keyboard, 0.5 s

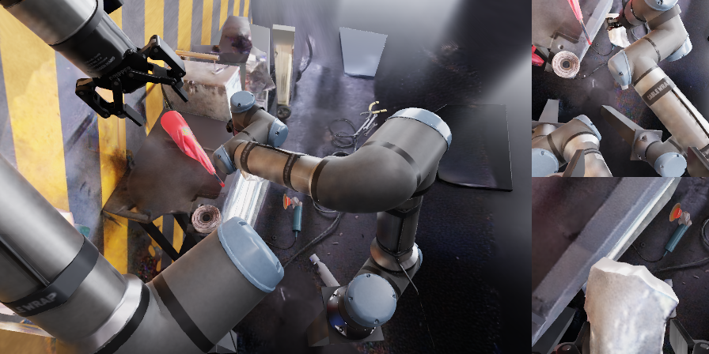R -80 848 638, 0 100 0, 91 0 43, 69. L -179 320 358, 32 94 13, 91 -34 25, 87. Camera 1850, -2 82 57, 100 2 0

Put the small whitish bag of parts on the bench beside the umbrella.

R> a65 r71 w19 x38
